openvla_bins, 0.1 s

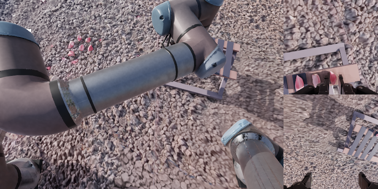R 519 -190 445, -5 -14 99, -100 4 -4, 87. L 171 -155 707, -2 35 94, -89 -43 14, 20. Camera 764, 1 -34 -94

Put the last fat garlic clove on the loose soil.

128 128 128 128 128 128 255 128 127 126 128 129 128 111
